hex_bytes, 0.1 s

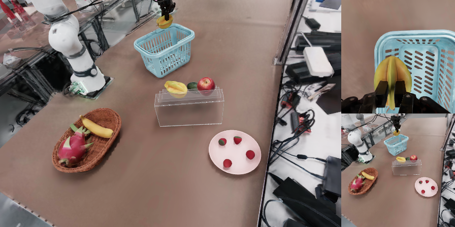R -91 459 1122, -17 97 20, 60 26 -76, 10. Camera 739, -10 75 66, 99 13 0

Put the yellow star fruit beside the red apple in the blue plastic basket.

80280B81C800800800FFE
